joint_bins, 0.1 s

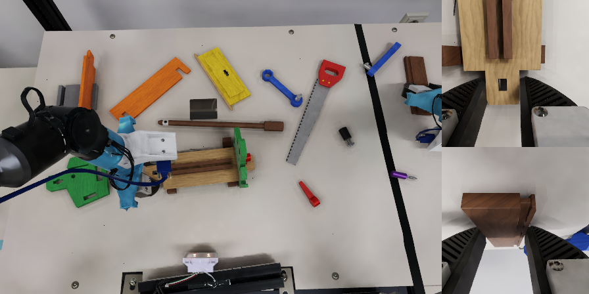R joints -37 116 -62 91 22 67, 448 -494 16, 71 -6 -70, 8 100 1, 42. L joints -26 100 -56 -19 46 73, 270 100 18, 1 -25 -97, -100 -9 1, 33. Camera 105 -31 619, 34 -1 -94, -3 -100 0

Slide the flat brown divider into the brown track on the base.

128 123 126 109 130 148 66 128 128 128 128 128 128 125
